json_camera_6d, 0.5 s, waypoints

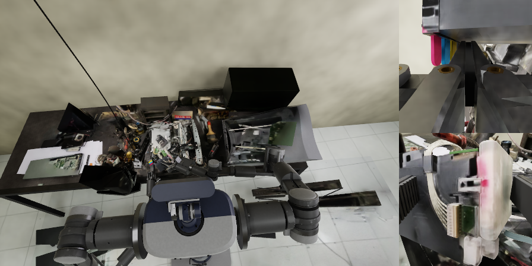R -206 149 1265, -82 -25 51, 51 -71 48, 75. L -285 198 1262, -14 -79 59, 33 53 78, 0. Camera 1300, -3 -54 -84
{"right": {"position": [-0.206, 0.149, 1.265], "rotation": [-0.250, -0.655, -0.713, 0.511, -0.715, 0.477], "gripper": 0.075}, "left": {"position": [-0.285, 0.198, 1.262], "rotation": [0.933, -0.309, -0.186, 0.330, 0.526, 0.784], "gripper": 0.000}}

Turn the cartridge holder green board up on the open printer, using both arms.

{"right": {"position": [-0.203, 0.162, 1.274], "rotation": [-0.161, -0.526, -0.835, 0.435, -0.797, 0.418], "gripper": 0.074}, "left": {"position": [-0.282, 0.207, 1.263], "rotation": [0.929, -0.323, -0.180, 0.331, 0.507, 0.796], "gripper": 0.000}}
